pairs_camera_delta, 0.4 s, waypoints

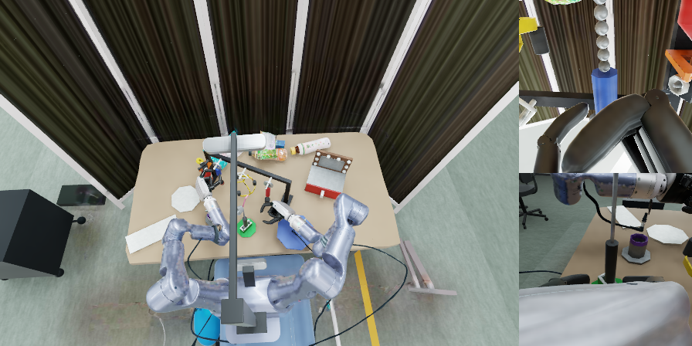R 16 193 1255, -91 36 23, -22 -86 46, 38, tips -11 91 132, -25 117 152, -27 73 96, -43 81 86, -57 79 69. L -202 2 1311, 53 -81 25, -85 -48 23, 34, tips 20 85 125, 44 112 144, 37 72 85, 53 78 76, 67 77 62. Camera 1331, -1 -48 -88

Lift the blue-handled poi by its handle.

R: position x=+0 y=+0 z=+0 rotation rx=+0.0 ry=+0.0 rz=+0.0 grip=+6 thumb thumb_x=+0 thumb_y=+0 thumb_z=+0 index index_x=+0 index_y=-1 index_z=+0 ring ring_x=+0 ring_y=+0 ring_z=+0 | L: position x=-29 y=+21 z=-21 rotation rx=+0.0 ry=+0.0 rz=+0.0 grip=+7 thumb thumb_x=+0 thumb_y=+0 thumb_z=+0 index index_x=+0 index_y=-1 index_z=+0
